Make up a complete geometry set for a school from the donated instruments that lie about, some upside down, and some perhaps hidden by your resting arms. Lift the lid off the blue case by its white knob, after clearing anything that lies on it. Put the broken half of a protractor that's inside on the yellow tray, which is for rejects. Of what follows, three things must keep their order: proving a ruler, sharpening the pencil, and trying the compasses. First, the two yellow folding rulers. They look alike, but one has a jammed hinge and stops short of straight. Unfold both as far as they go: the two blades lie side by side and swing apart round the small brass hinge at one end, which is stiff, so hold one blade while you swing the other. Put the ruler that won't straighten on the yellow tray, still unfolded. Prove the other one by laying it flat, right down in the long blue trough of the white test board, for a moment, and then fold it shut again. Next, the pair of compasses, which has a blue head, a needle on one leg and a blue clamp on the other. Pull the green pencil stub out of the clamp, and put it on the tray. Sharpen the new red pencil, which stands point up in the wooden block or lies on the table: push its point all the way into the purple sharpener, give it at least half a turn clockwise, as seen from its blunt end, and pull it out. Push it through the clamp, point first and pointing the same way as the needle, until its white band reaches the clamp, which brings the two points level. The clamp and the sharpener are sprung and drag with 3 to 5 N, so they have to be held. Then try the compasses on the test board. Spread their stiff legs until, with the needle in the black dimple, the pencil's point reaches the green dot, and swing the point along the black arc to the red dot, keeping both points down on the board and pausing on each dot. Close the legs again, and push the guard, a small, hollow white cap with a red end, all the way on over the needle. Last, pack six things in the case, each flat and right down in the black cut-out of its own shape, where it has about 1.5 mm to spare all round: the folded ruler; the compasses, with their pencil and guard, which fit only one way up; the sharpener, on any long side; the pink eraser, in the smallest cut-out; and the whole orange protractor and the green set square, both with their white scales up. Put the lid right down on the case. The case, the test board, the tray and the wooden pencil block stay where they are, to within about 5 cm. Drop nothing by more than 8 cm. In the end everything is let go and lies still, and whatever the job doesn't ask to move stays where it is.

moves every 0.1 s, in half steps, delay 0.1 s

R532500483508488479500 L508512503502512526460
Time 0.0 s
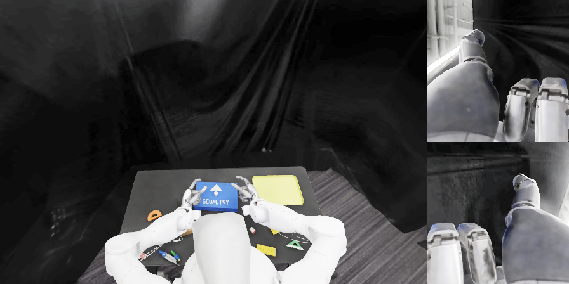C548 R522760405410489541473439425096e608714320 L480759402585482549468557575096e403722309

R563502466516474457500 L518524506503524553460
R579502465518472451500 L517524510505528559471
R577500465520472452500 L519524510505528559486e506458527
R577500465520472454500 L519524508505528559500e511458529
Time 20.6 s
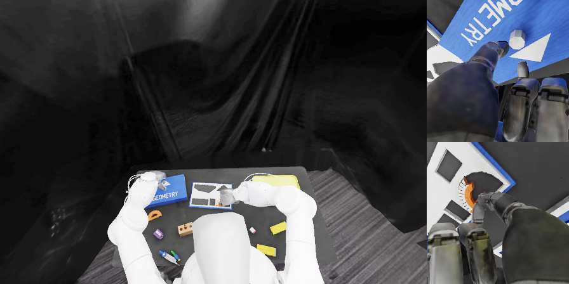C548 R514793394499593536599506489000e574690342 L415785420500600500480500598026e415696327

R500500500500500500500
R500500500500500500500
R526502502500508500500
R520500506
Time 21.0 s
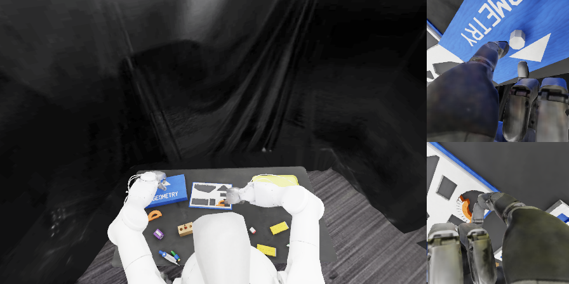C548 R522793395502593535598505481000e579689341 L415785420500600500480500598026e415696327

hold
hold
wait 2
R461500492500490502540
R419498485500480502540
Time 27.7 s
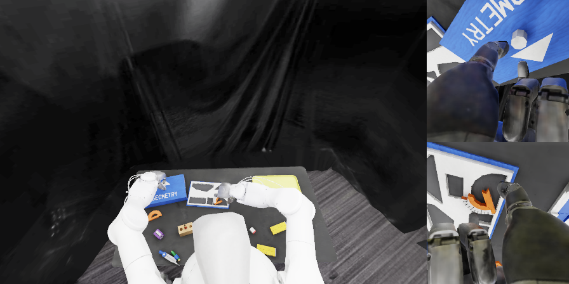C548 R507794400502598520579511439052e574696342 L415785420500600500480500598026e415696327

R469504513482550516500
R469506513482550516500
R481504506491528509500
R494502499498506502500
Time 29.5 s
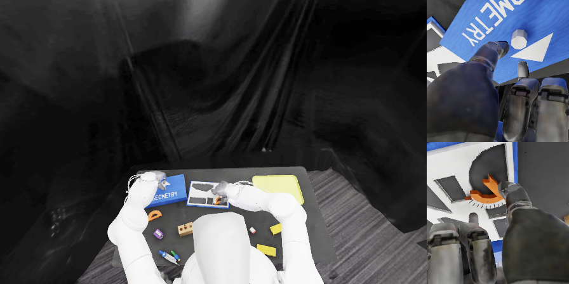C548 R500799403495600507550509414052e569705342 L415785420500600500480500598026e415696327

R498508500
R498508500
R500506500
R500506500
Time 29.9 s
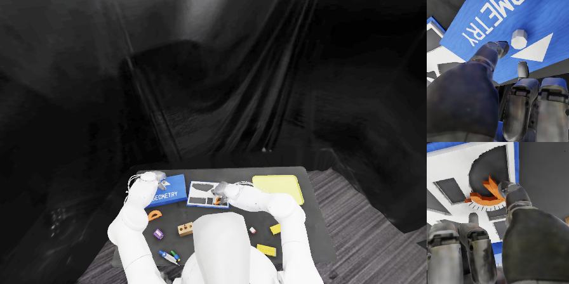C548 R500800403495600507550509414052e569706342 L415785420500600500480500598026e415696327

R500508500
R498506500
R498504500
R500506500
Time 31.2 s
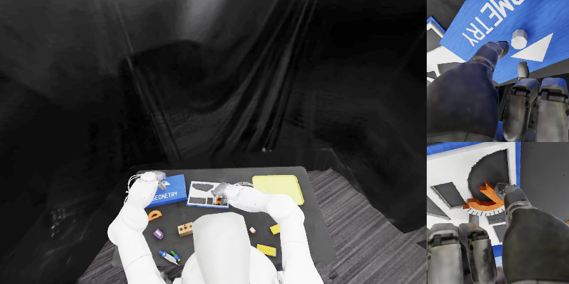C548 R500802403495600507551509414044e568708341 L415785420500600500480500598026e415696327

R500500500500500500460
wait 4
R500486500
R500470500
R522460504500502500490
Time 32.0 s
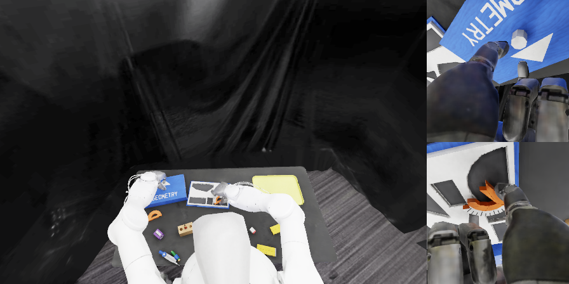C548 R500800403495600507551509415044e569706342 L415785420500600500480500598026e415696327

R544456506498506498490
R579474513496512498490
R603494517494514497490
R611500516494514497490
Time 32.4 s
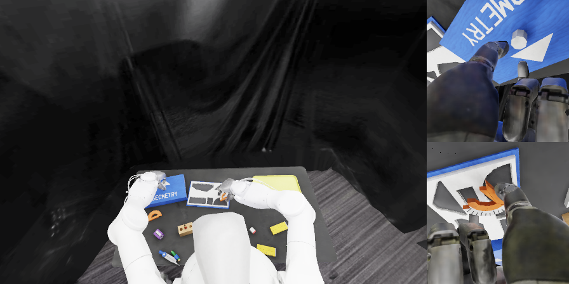C548 R513794405496600505546506412044e578700341 L415785420500600500480500598026e415696327

R611500514494514497490
R611502516494516497490
R611500516494516497490
R611500514494514497490
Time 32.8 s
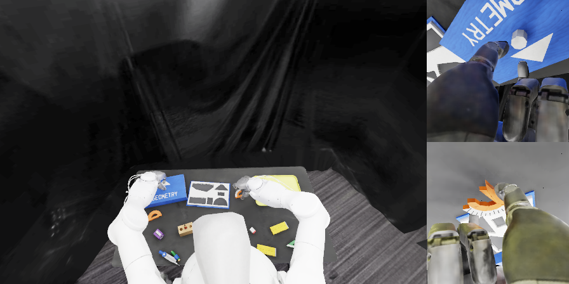C548 R537794408498600501536501407044e589698337 L415785420500600500480500598026e415696327

R611500514494514497490
R609500514494516497490
R609500516494516497490
R595506513494512497490
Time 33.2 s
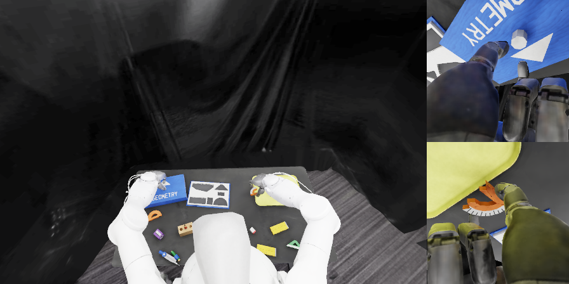C548 R561794412500600497525497403044e596698334 L415785420500600500480500598026e415696327

R579512509496510498490
R542532504498506498490
R512548499
R498530498
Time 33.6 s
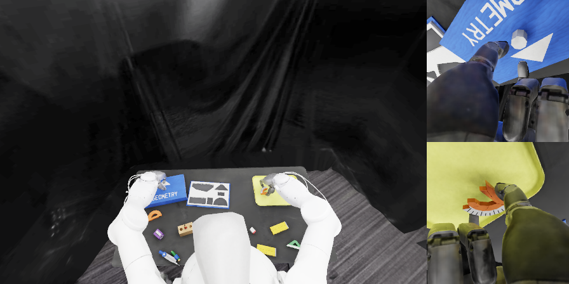C548 R575799413502600494519494402044e597701333 L415785420500600500480500598026e415696327

R498508500
hold
hold
hold
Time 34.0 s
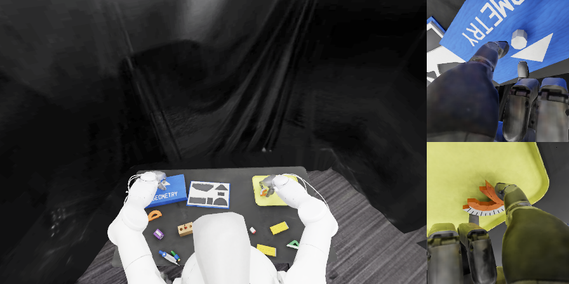C548 R574802413502600494519494402044e596704333 L415785420500600500480500598026e415696327

hold
R500502500
R500504498
R500506498
R500508500
R500508500
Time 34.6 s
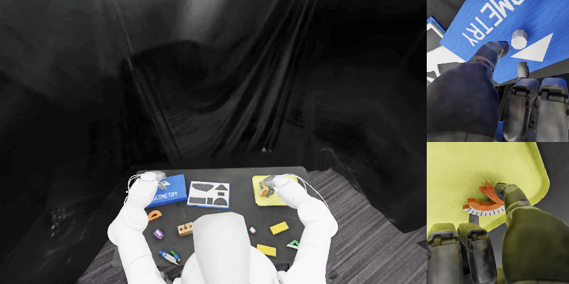C548 R574802413502600494519494402044e595704333 L415785420500600500480500598026e415696327

R500506498
R500506498500502502490
R500506500
R500504500
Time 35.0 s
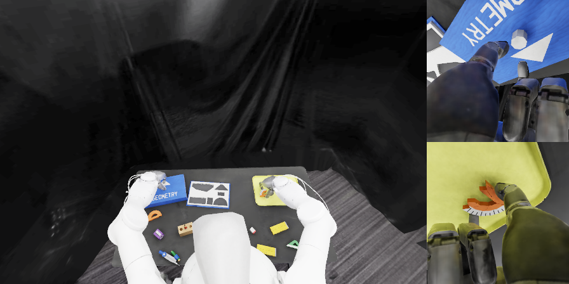C548 R574804413501600494518494402044e595705333 L415785420500600500480500598026e415696327

hold
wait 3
R500498500500500500514
R500498500500500500514
R502498500500500500511
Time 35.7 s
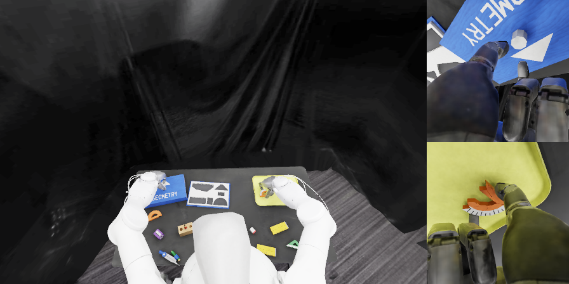C548 R574804413500600494518494402047e595705333 L415785420500600500480500598026e415696327

hold
hold
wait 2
R500488500
R500476500
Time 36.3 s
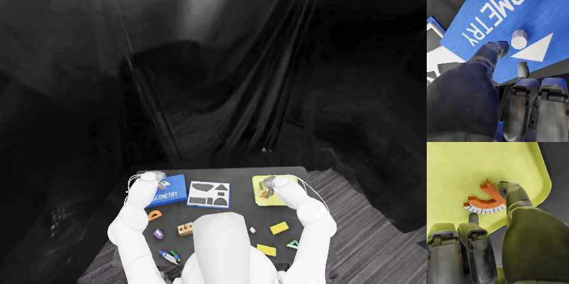C548 R574803413500600494518494402052e595705333 L415785420500600500480500598026e415696327

R502472502
R502472500
R502472500
R504478502
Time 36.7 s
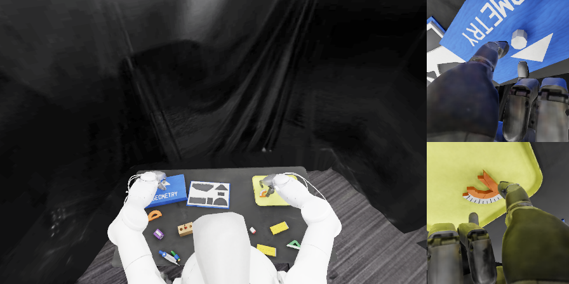C548 R574797413500600494519494402052e598701332 L415785420500600500480500598026e415696327

R502490500
hold
hold
hold
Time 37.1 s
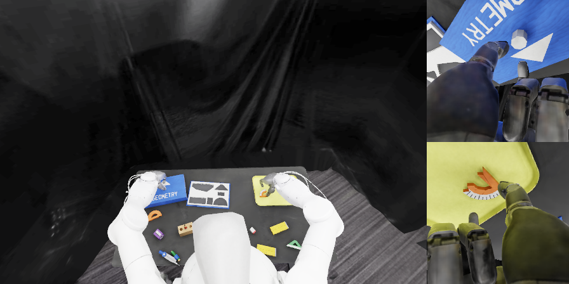C548 R574795413500600494519494402052e599699332 L415785420500600500480500598026e415696327

hold
R449502489502498500460
R396504477502496500460
R378504473502494500473
R378504471504494502489
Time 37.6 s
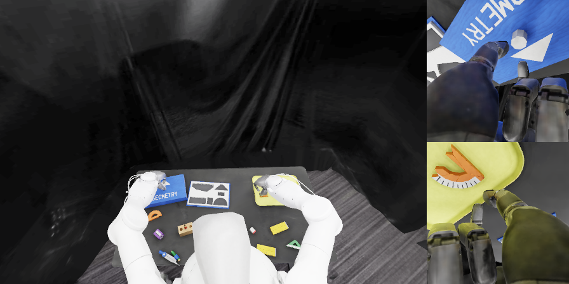C548 R560796409501600495520495402006e597698333 L415785420500600500480500598026e415696327

R378504471504494502500
R378506471504494502500
R378506471502494502500
R378506471502494502500
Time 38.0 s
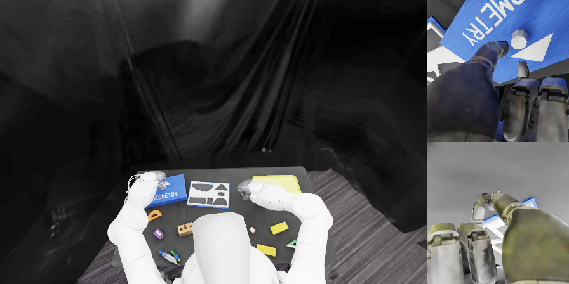C548 R534797403500600498524498403000e589699337 L415785420500600500480500598026e415696327

R378506471504494500500
R378506471504496502500
R429502482
R482500494
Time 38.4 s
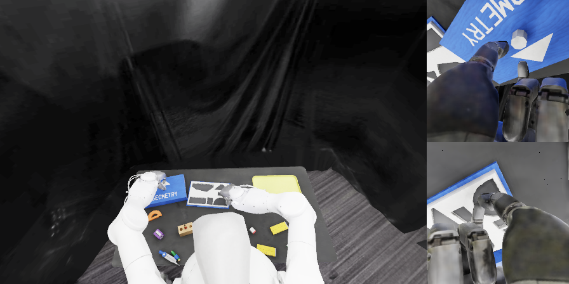C548 R511798398499600500527501404000e578702341 L415785420500600500480500598026e415696327

hold
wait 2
R500506500
R500510500
R498512498
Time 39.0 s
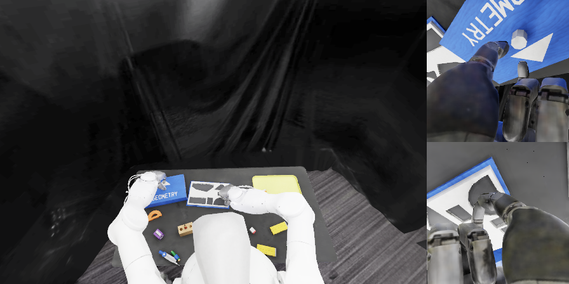C548 R509799398498600501527501404000e577703341 L415785420500600500480500598026e415696327

R498510498500498498500
R498510498
R500508498
R500508498
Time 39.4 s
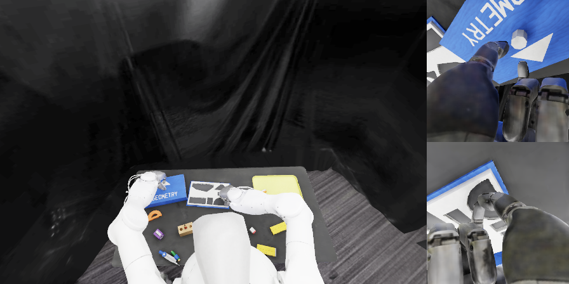C548 R509801397499600501528501404000e576704341 L415785420500600500480500598026e415696327

R500508500
R498508500
R498508498
R498508498
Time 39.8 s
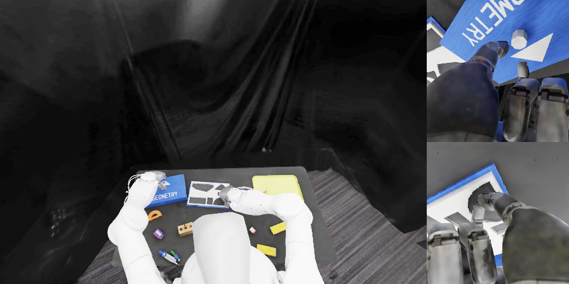C548 R509802397499600501528501404000e575705341 L415785420500600500480500598026e415696327

R500508500
R500504498
R498504498
R500506500
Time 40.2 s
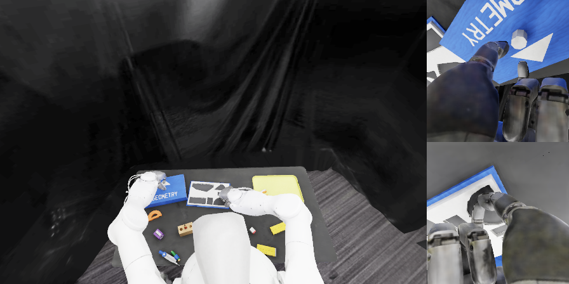C548 R509804397499600500528501404000e575706341 L415785420500600500480500598026e415696327

R500508500
R498506498
R498504498
hold
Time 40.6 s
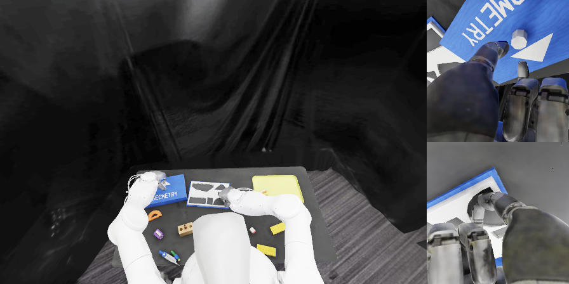C548 R509805397499600501528501404000e574706341 L415785420500600500480500598026e415696327

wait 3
R505500494
R511500489
R515498491
R517500491
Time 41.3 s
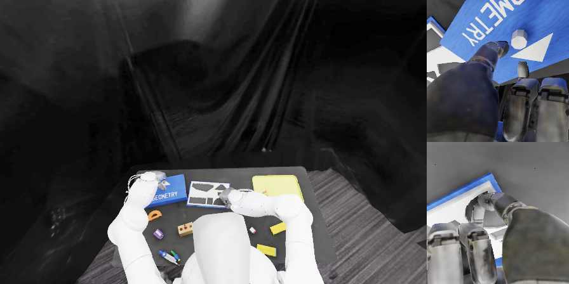C548 R510805396499600501529501404000e576706340 L415785420500600500480500598026e415696327

R519502492
R521502492
R521504490
R521504490
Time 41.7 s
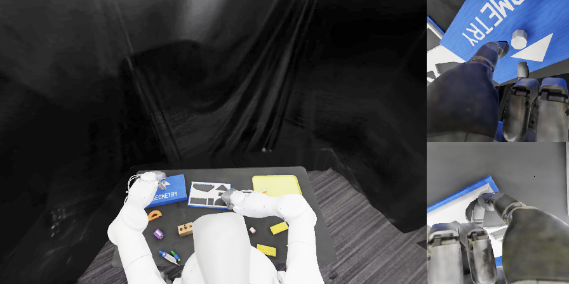C548 R512804394498600501529502404000e579705340 L415785420500600500480500598026e415696327

R517504493
R515504493
R517504491
R517504493
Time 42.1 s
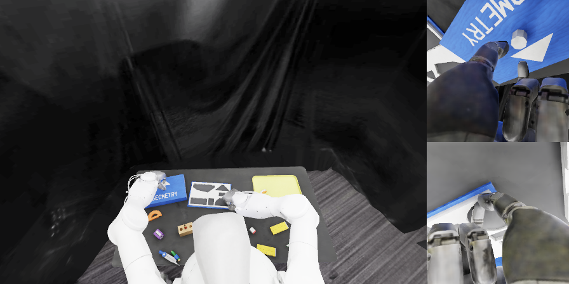C548 R515804393498600501529502404000e581704339 L415785420500600500480500598026e415696327

R517504493
R515504493
R515504493
R513504493
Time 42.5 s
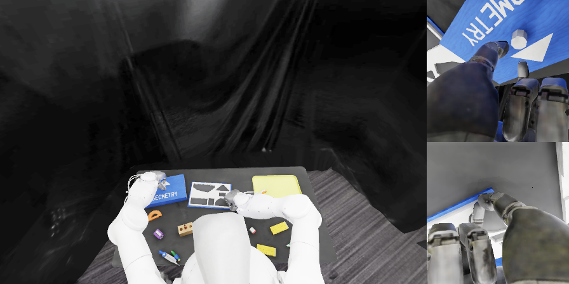C548 R517804392498600501529502404000e583704339 L415785420500600500480500598026e415696327

R510504495
R508504497
R509502495
R510502495
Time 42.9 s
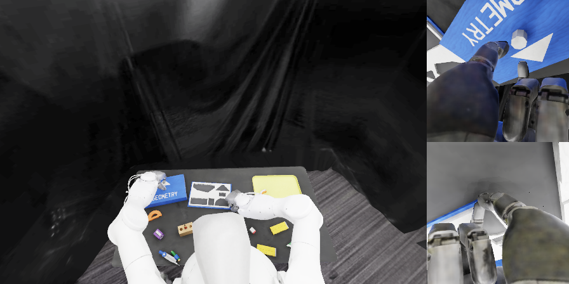C548 R519805391499600501528501404000e584703339 L415785420500600500480500598026e415696327

R508502497
R504500498
R504500498
R506500497
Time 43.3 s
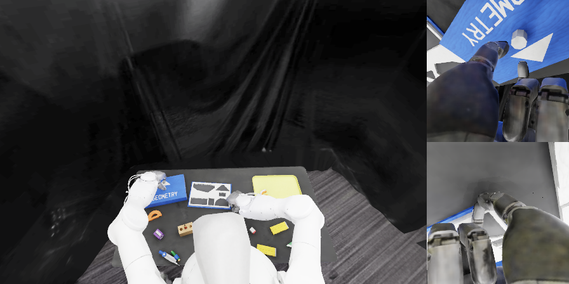C548 R520805390499600500528501404000e585703338 L415785420500600500480500598026e415696327

R508498497
R508498499
R506500499
Re496492504
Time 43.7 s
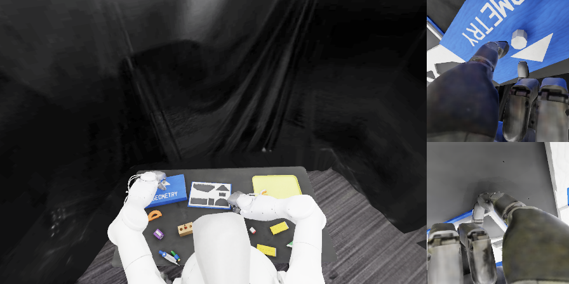C548 R521805389499600500528501404000e586703338 L415785420500600500480500598027e415696327

Re496492504
hold
hold
hold
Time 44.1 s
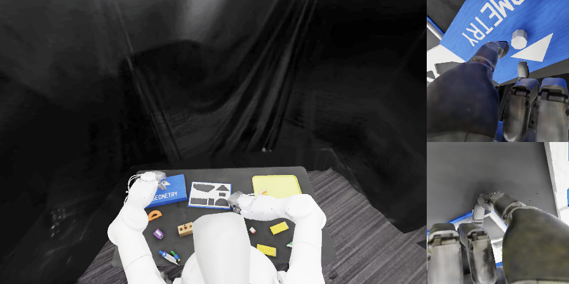C548 R522805389499600501528501404000e586702338 L415785420500600500480500598027e415696327

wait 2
R502484500500500500517
R502470500500500500517
R479462506499508510510
R455456508498516520500
R421478509497526534500
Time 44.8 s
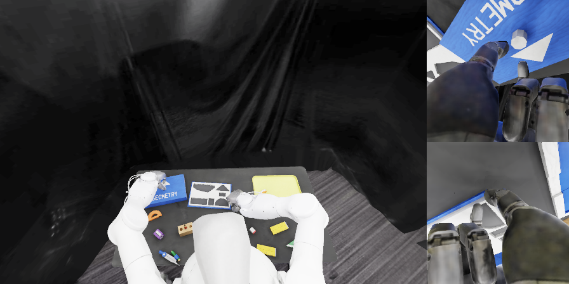C548 R518798390494600500524501403014e587701338 L415785420500600500480500598027e415696327

R394500513494536546500
R387508510494538550500
R387508510496538550500
R435506504497522528500
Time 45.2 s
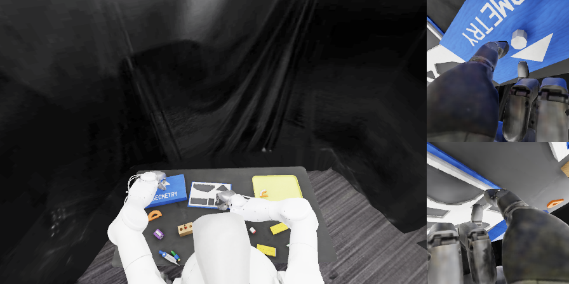C548 R496797393461592503497502400014e581710338 L415785420500600500480500598027e415696327

R486502499499504506500e486500505
Re495490506
hold
hold
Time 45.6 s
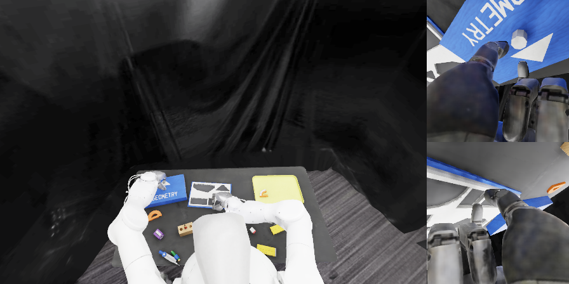C548 R492798393454589505491500400014e578714338 L415785420500600500480500598027e415696327

hold
hold
hold
R496506500
R494510501
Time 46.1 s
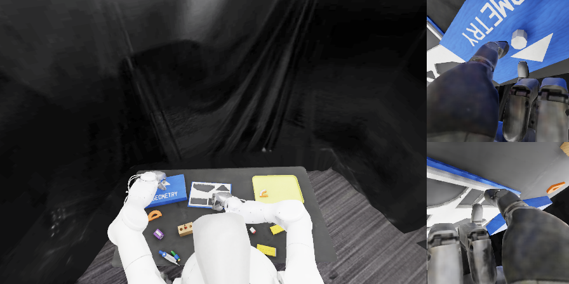C548 R491798393454589505491500400014e577714338 L415785420500600500480500598027e415696327

R494512499
R496510500
R496510500
R496508500e486494505
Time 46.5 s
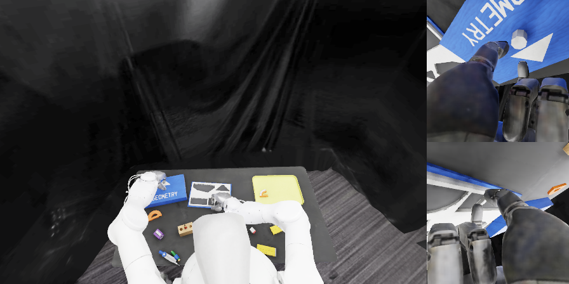C548 R490800393454589504491500400014e576715338 L415785420500600500480500598027e415696327

R496508500e485492507
R496506502
R498504500
R498504500
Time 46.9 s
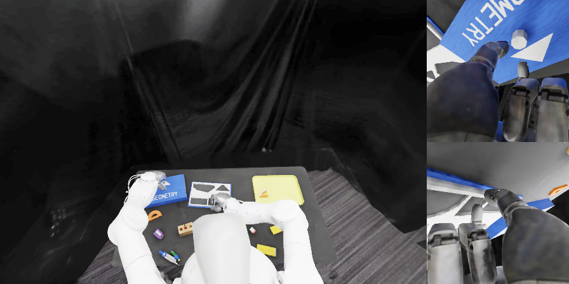C548 R489802393454589504491500400014e573715338 L415785420500600500480500598027e415696327

R498506502
R496506500
R496506500
R498506500e488494505
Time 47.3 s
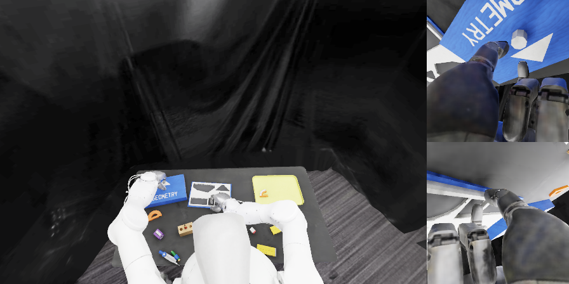C548 R489803393454589504491500400014e572715338 L415785420500600500480500598027e415696327

R498506500e486492505
R496506502
R498504502
R498504500
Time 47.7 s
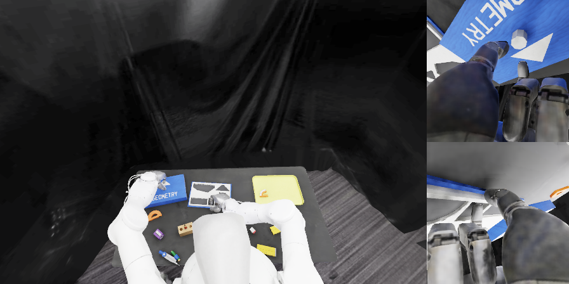C548 R488804393454589505491500400014e570715339 L415785420500600500480500598027e415696327

R498504500
hold
hold
hold
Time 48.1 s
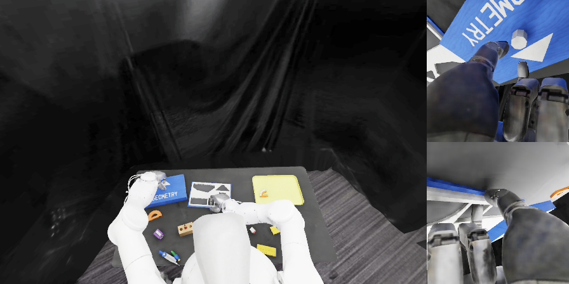C548 R488805393454589504491500400014e570715339 L415785420500600500480500598027e415696327

hold
R500502500500500500484
R500502500500500500484
hold
hold
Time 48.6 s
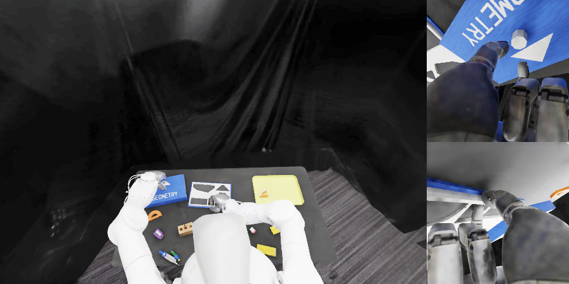C548 R488805393454589504491500400007e570715339 L415785420500600500480500598027e415696327

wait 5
R508500497
R515500491
R515500493
R514500495
R514500495
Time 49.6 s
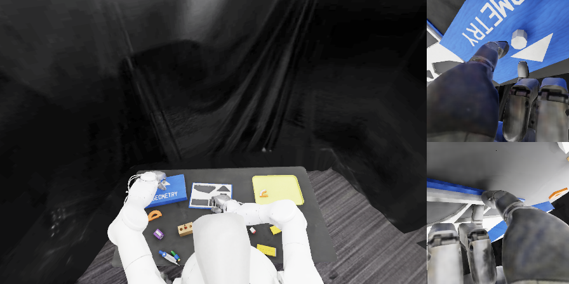C548 R490805391454589504491500400007e572715339 L415785420500600500480500598027e415696327

R514502495
R512502497e500486504
R512500497e497484506
R510500495
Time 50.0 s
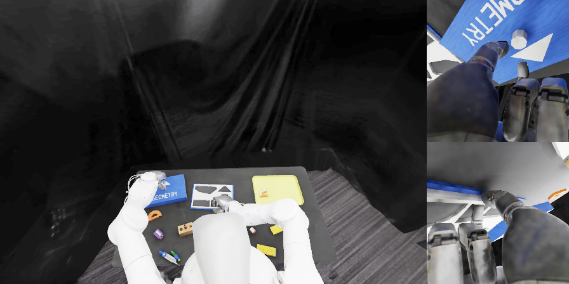C548 R492805390454589504491500400007e573713339 L415785420500600500480500598027e415696327

R510500497
R508500499
R508500499
R508500497
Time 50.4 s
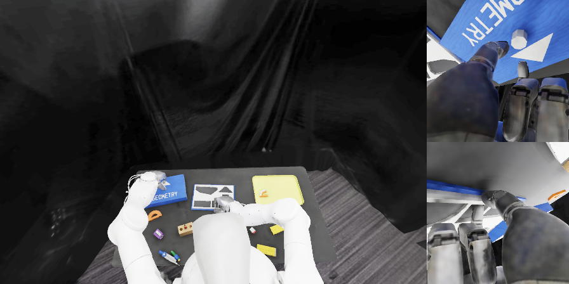C548 R494805389454589504491500400007e574712339 L415785420500600500480500598027e415696327

R506500499
R506500501e495488506
R508500499e495486506
R508500497
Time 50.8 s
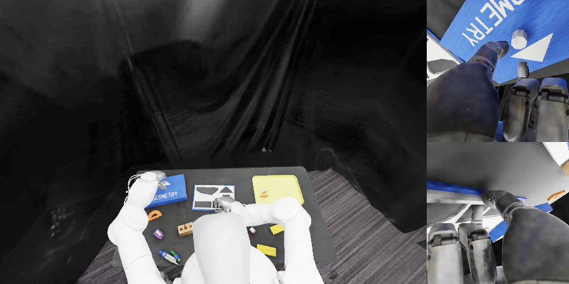C548 R495805389454589504491500400007e574711340 L415785420500600500480500598027e415696327

R508500499
R508500499
R508500499
R508500499
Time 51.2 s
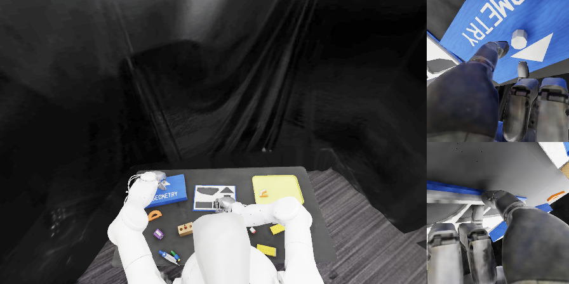C548 R496805388454589504491500400007e575710340 L415785420500600500480500598027e415696327

R506500499
Re494490503
Re491492505
hold
